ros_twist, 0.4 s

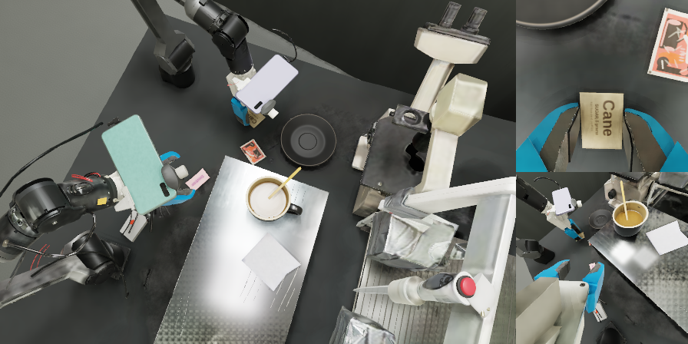R 149 -66 214, 34 49 -81, 61 -76 -21, 67. L 236 202 14, 19 -9 -98, -48 -88 -1, 43. Camera 372 -244 1014, -7 27 -96, 96 26 0

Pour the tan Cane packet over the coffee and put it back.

right_twist: {linear: {x: 0.000, y: 0.000, z: 0.000}, angular: {x: 0.00, y: 0.00, z: 0.00}}
right_gripper: {position: 0.066}
left_twist: {linear: {x: 0.002, y: 0.001, z: 0.041}, angular: {x: 0.01, y: -0.01, z: 0.01}}
left_gripper: {position: 0.034}
